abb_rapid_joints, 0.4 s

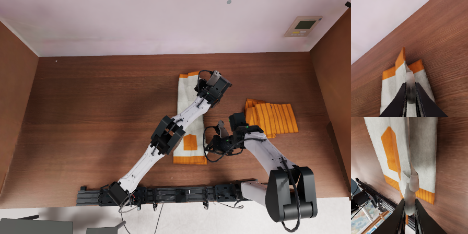R joints 4 81 37 -48 -39 11, 184 -128 68, -7 63 -78, -15 -77 -61, 12. L joints -46 161 142 -30 -46 2, 543 -126 57, 83 18 -52, -18 -81 -56, 11. Camera 27 30 901, 36 -2 -93, -3 -100 1
T_ROB_R: MoveAbsJ [3.7,80.9,37.0,-47.7,-38.9,11.2], vmax, fine, tool0;
T_ROB_R: g_MoveTo 11.5;
T_ROB_L: MoveAbsJ [-45.9,160.9,142.1,-29.7,-45.8,2.4], vmax, fine, tool0;
T_ROB_L: g_MoveTo 11.1;

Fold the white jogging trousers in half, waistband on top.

T_ROB_R: MoveAbsJ [-2.4,86.2,32.4,-43.0,-45.9,1.1], vmax, fine, tool0;
T_ROB_R: g_MoveTo 0.0;
T_ROB_L: MoveAbsJ [-47.1,165.8,145.0,-24.6,-52.7,13.2], vmax, fine, tool0;
T_ROB_L: g_MoveTo 0.0;
